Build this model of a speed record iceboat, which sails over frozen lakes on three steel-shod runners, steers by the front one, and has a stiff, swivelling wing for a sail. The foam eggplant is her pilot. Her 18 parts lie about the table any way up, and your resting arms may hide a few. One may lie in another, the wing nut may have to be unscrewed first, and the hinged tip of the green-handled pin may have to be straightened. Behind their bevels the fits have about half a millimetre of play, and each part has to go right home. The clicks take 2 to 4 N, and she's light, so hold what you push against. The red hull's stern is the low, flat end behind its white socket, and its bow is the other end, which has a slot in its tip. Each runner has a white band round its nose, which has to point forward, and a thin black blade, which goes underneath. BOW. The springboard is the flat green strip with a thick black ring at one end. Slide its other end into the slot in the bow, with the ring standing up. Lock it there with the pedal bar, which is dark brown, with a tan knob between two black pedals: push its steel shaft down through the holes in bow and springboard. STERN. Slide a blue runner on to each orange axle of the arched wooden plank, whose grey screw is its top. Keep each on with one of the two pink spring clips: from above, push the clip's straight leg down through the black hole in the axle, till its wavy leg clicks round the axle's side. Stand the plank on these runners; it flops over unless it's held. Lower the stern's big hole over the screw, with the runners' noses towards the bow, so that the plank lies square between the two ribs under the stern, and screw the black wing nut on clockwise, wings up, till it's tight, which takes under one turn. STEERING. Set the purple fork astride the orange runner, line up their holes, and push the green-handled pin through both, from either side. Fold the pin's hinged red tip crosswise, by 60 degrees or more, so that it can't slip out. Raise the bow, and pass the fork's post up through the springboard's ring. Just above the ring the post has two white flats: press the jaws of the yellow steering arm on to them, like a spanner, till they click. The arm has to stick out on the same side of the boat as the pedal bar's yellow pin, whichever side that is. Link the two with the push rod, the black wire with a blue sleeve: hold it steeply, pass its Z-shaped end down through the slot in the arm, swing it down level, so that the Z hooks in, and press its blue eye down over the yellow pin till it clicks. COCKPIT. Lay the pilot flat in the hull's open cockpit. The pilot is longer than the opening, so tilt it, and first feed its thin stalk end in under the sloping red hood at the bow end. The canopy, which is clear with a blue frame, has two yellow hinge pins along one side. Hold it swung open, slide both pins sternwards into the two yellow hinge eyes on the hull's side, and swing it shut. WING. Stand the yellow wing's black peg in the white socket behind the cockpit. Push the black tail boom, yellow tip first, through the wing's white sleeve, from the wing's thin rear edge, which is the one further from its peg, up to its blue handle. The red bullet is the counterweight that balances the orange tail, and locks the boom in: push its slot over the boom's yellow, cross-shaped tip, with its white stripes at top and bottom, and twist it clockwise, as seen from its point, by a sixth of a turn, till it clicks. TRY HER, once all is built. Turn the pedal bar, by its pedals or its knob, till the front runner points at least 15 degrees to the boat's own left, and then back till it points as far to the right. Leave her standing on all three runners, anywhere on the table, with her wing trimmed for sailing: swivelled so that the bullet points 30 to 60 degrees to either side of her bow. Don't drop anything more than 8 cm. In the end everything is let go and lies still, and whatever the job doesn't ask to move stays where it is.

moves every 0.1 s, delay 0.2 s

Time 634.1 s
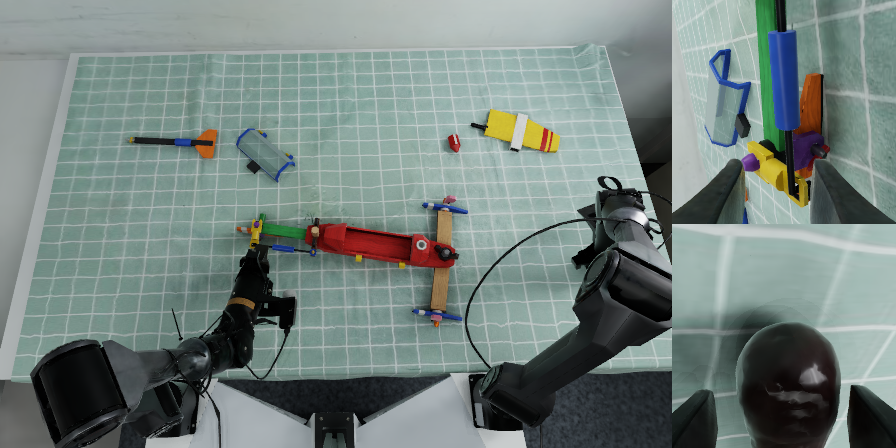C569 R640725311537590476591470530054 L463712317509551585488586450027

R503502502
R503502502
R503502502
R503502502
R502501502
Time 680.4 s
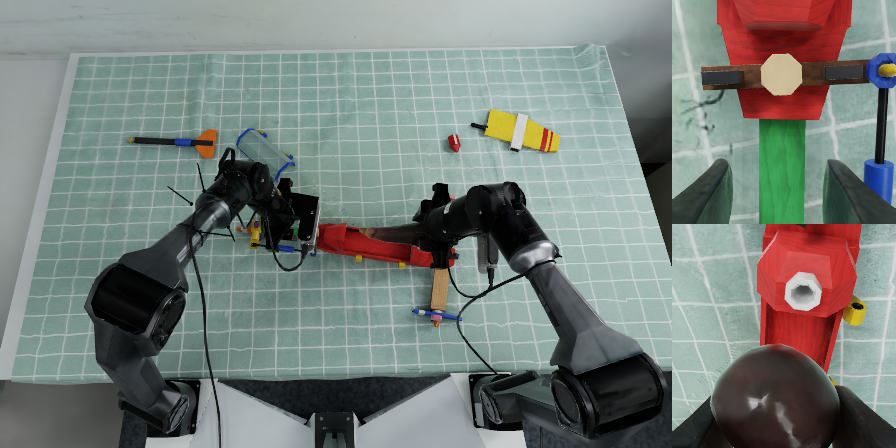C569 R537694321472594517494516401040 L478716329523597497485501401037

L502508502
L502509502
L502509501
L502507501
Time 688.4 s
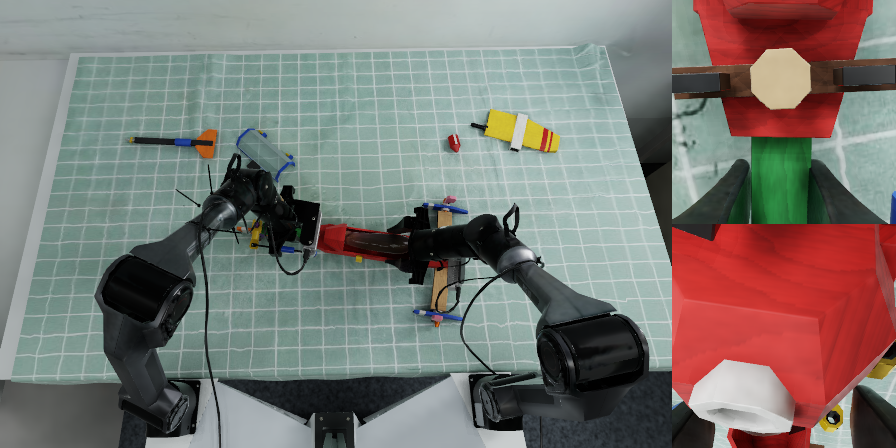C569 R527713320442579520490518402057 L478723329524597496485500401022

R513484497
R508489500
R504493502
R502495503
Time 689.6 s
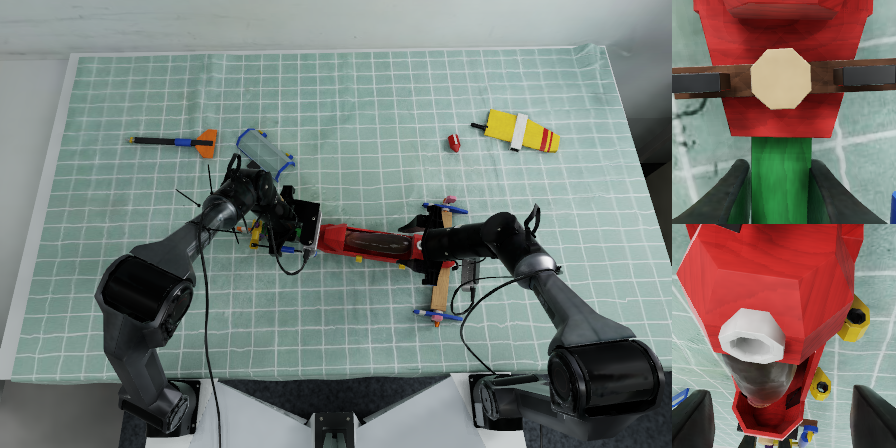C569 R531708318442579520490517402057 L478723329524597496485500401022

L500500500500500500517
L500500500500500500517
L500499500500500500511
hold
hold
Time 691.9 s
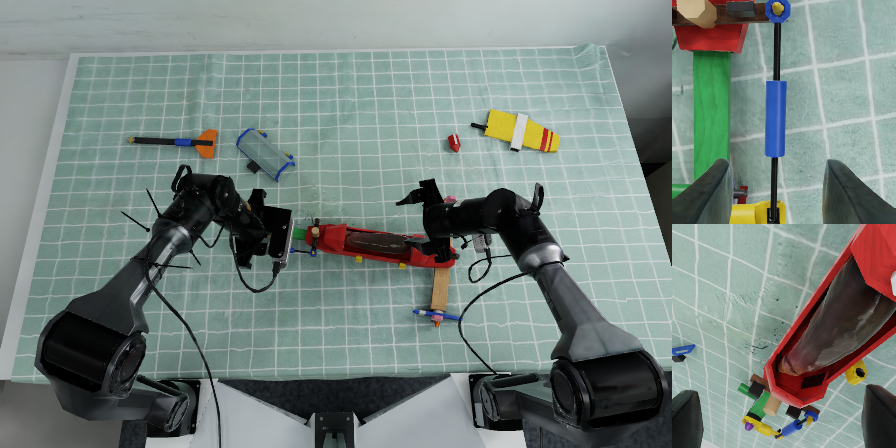C569 R531694327448581527525544414067 L466704315524597498486501401037

R498495505507490494500 L487517479
R497496507509488493500 L489517482501500501500
R494496509511485492500 L490520482500499501500
R492496512514482490500 L492516486
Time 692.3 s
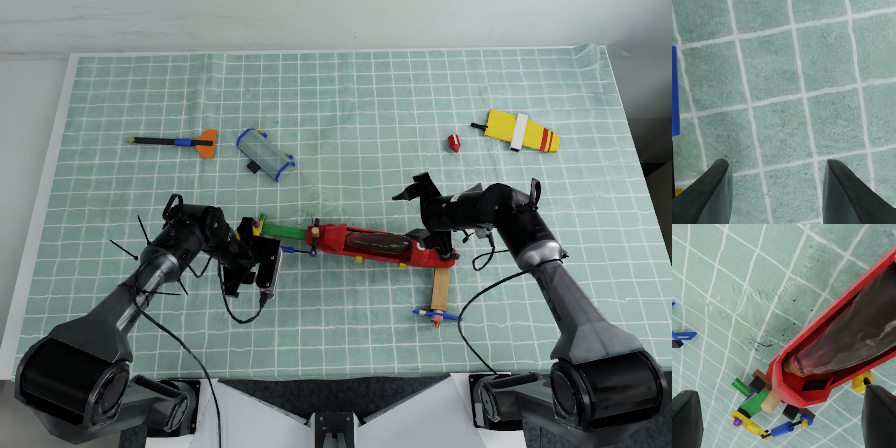C569 R530691329450581529537551422067 L461710305521598495485499401037

R491496515515482489500 L496509493
R490497517516482489500 L498503499
R490498518516482489500
R489499519516481489500 L499502499
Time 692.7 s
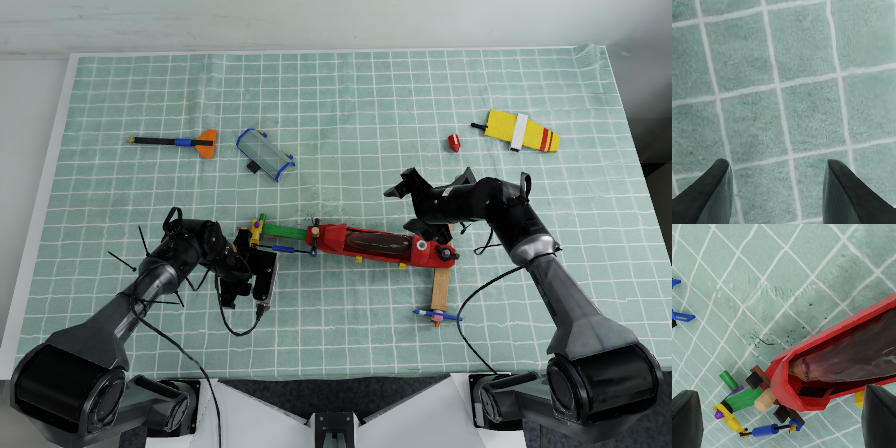C569 R527690332451582531556556439067 L459714302521598495485498401037

R487499519516481489500 L499502499
R485500519516481490500
R484500519516482490500
R483501519517482490500
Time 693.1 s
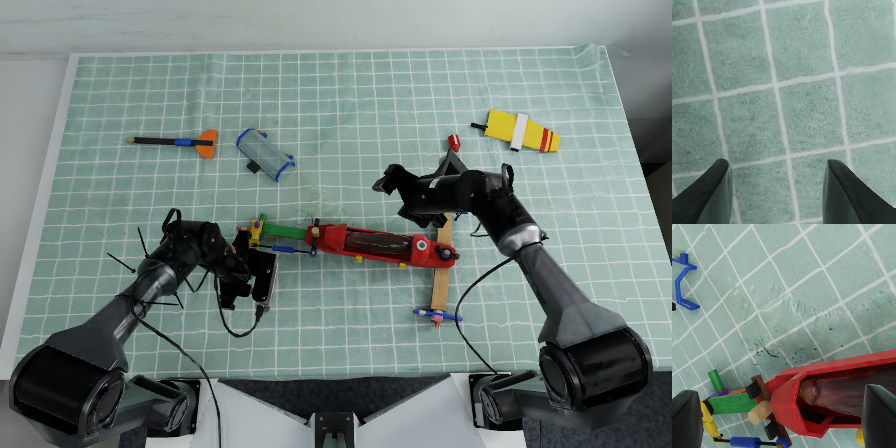C569 R523689337453582533570558458067 L459714302521598495485498401037

R482502520517482489500
R481503520517481489500
R480504520517481489500
R478505520517481490500
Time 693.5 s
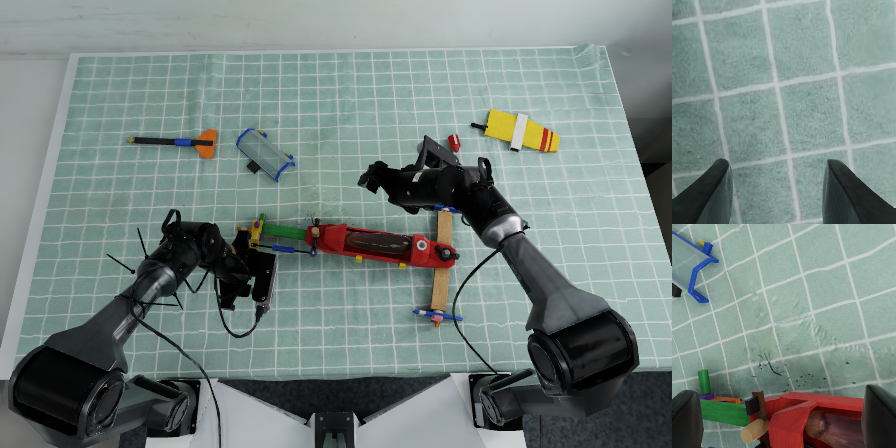C569 R517690342453580537582555483067 L459714302521598495486499401037

R477506520517481490500
R475507520517481490500
R474508520517481490500
R472510520517482490500
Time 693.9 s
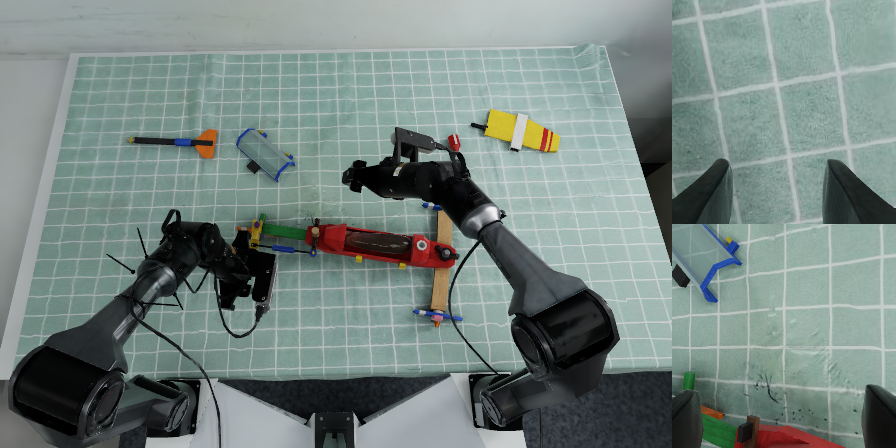C569 R509693348453579540588546512067 L459714302521598495486499401037

R471512520517482490500
R470514520518482490500
R469515520518481490500
R467518519518482490500
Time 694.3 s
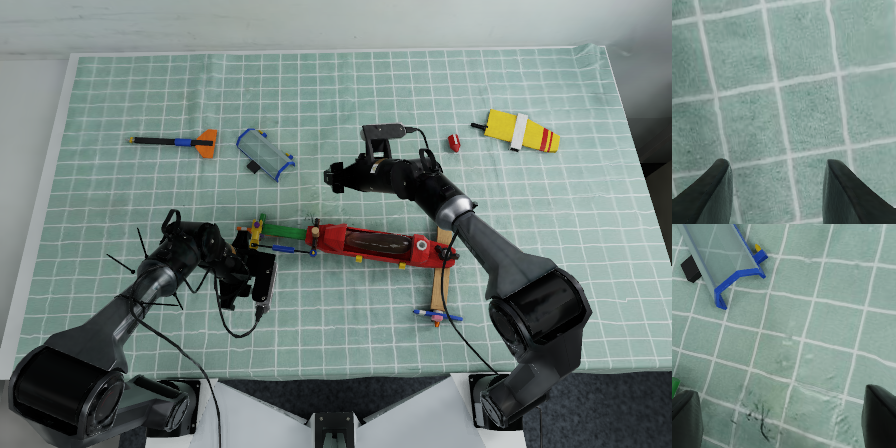C569 R501697352452577542587536534067 L459714302521598495486499401037

R466520519518482490500
R475514514513488493500
R476515513513489493500
R474518514513488493500
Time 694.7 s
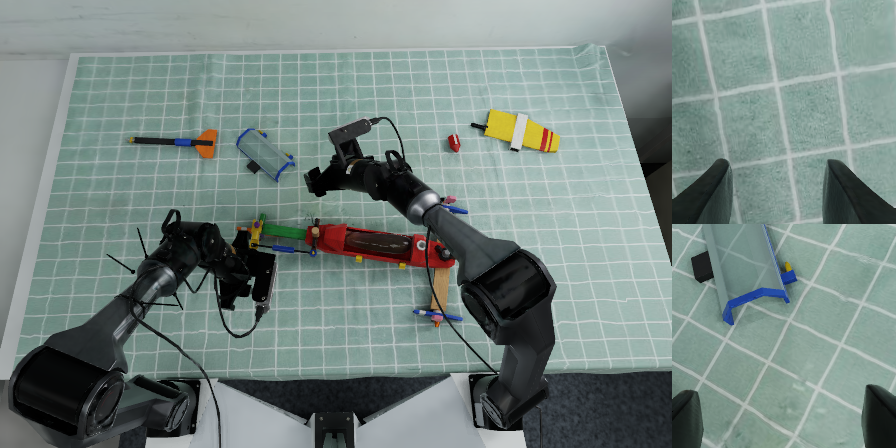C569 R489705357451575544580519557067 L459714302521598495486499401037

R475518514513489494500
R477519513512490494500
R479517511510492496500
R481514511509493496500
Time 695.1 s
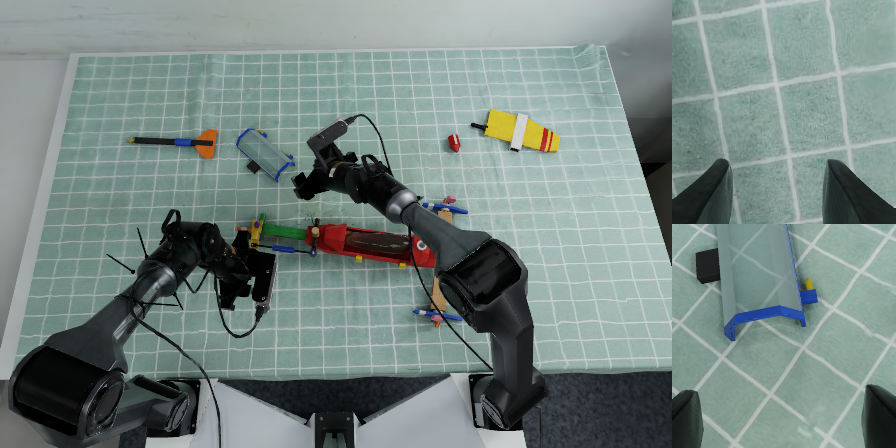C569 R483712361451574546575509566067 L459714302521598495486499401037

R484512509508494497500
R487509508507495498500
R489506507507496498500
R490504506506497499500
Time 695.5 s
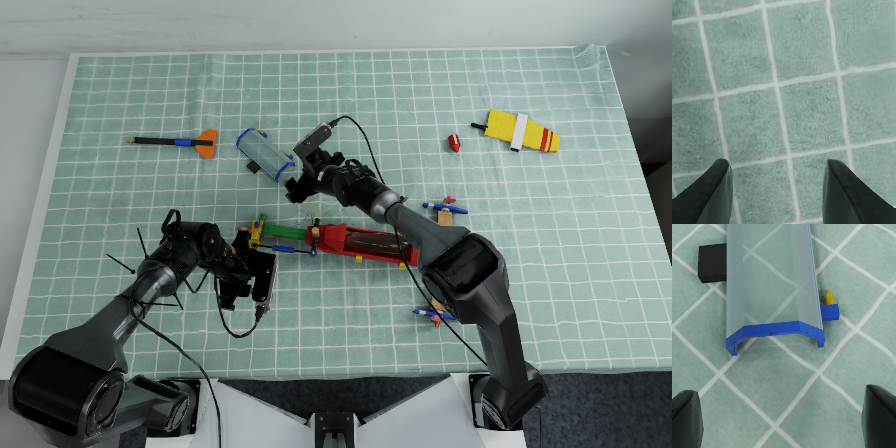C569 R478718363450573547570502572067 L459714302521598495486499401037

R491502506504498500500
R492502506504499500500
R492503506504499500500
R492503506503499500500
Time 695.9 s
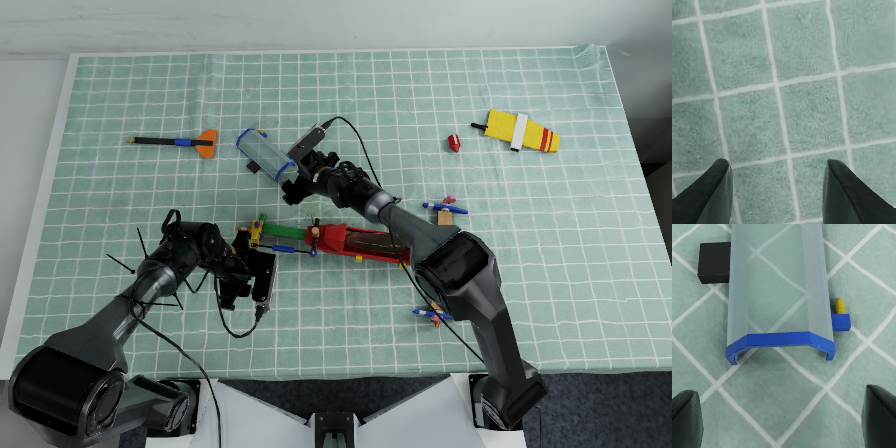C569 R476721364450572548568499573067 L459714302521598495486499401037

R493501505503499500500
R495499503
R497498502
R497497502
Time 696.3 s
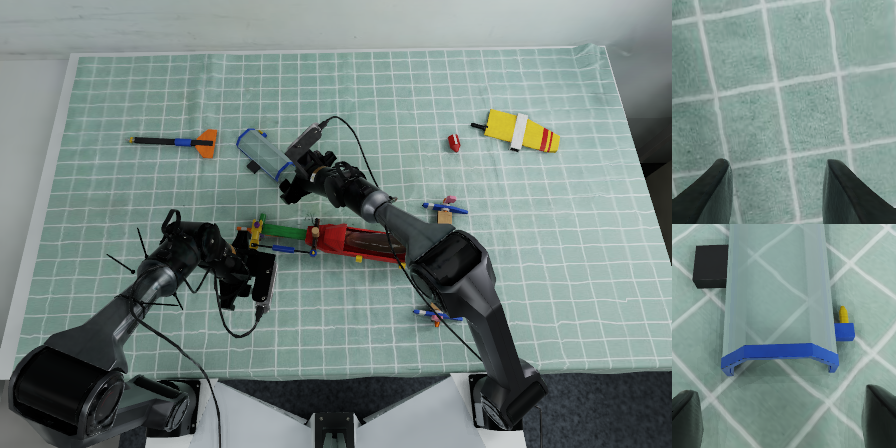C569 R474723365450572548567497574067 L459714302521598495486499401037

R497497501
R497497501
R498498501
R498498501
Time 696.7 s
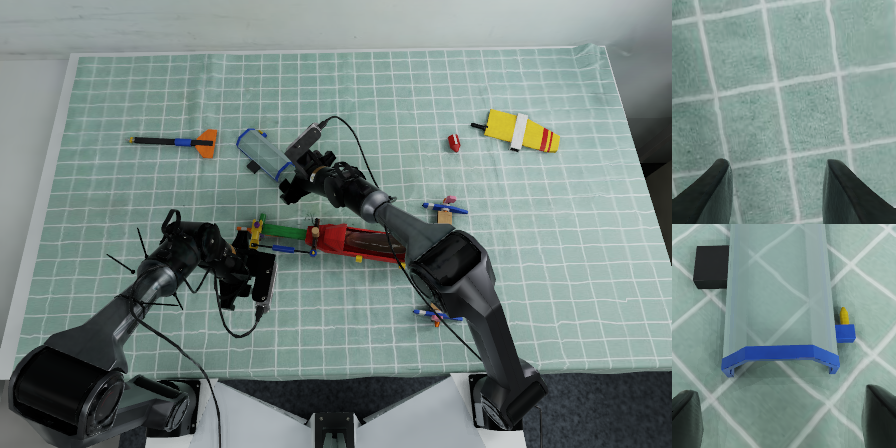C569 R474722365450572548567497574067 L459714302521598495486499401037

hold
hold
hold
R496504504
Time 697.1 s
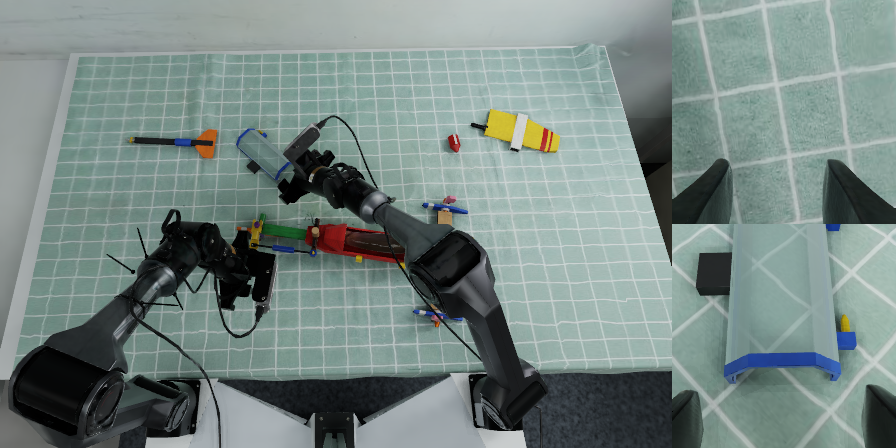C569 R474722366450571549567496574067 L459714302521598495486499401037

R492507508
R494507506
R495508504
R495508504
